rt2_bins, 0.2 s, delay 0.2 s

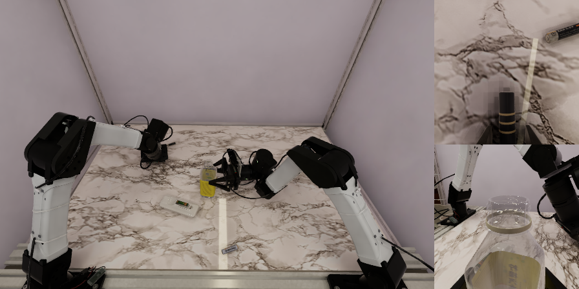R 305 23 103, -19 98 8, 98 19 0, 60. L 477 259 15, 54 11 -83, 20 -98 0, 29. Camera -160 8 636, 76 -1 -65, 0 -100 2

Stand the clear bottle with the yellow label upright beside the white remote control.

0 128 128 127 126 128 126 45 128 128 128 128 128 128 255
